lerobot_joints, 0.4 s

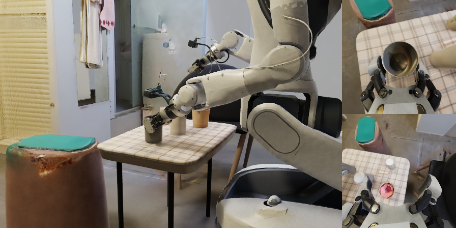R joints -100 -79 93 -126 -76 -5 65, 452 -228 260, 79 15 -60, 18 -98 -2, 126. L joints 102 -90 -81 -84 89 -8 -19, 444 158 70, 78 -24 -57, -25 -97 6, 85. Camera -102 1144 343, 42 -88 -20, -90 -43 1
{"right_j1.pos": -99.8, "right_j2.pos": -78.9, "right_j3.pos": 93.0, "right_j4.pos": -125.9, "right_j5.pos": -76.5, "right_j6.pos": -5.1, "right_j7.pos": 65.3, "right_grip.pos": 100, "left_j1.pos": 101.9, "left_j2.pos": -90.3, "left_j3.pos": -80.9, "left_j4.pos": -84.3, "left_j5.pos": 88.7, "left_j6.pos": -8.2, "left_j7.pos": -18.8, "left_grip.pos": 67}

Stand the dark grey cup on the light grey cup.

{"right_j1.pos": -99.8, "right_j2.pos": -78.9, "right_j3.pos": 93.0, "right_j4.pos": -125.9, "right_j5.pos": -76.5, "right_j6.pos": -5.1, "right_j7.pos": 65.3, "right_grip.pos": 100, "left_j1.pos": 101.3, "left_j2.pos": -90.3, "left_j3.pos": -80.8, "left_j4.pos": -82.9, "left_j5.pos": 88.7, "left_j6.pos": -8.4, "left_j7.pos": -18.0, "left_grip.pos": 60}
